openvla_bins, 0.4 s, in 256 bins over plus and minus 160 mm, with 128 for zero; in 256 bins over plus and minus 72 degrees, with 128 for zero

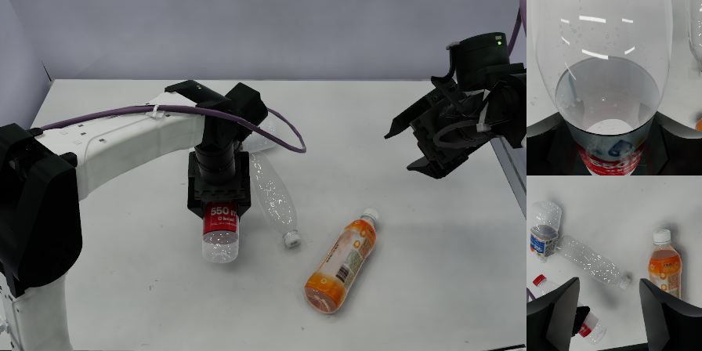R 228 -45 653, -8 4 100, 59 81 2, 57. L -75 67 732, -2 48 88, 100 -2 4, 52. Camera 709, 0 -63 -78

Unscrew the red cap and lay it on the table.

114 131 121 118 120 138 159 131 117 129 150 135 145 33
